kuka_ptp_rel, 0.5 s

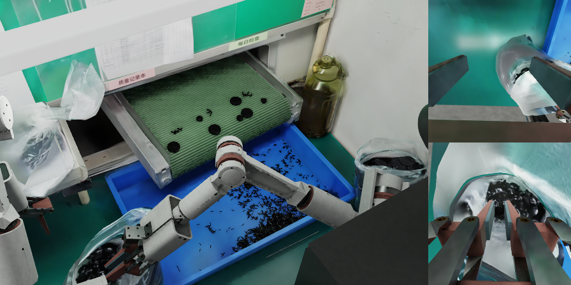R joints 135 -112 -130 -74 34 78 -17, 380 281 222, 18 70 -69, 96 -29 -5, 14. L joints -128 -89 99 -113 -14 150 -20, 473 407 293, 0 -2 -100, 2 -100 2, 78. Camera -44 300 1014, 58 -33 -75, -49 -87 0

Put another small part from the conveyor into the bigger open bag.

R: GRIP(28.8)
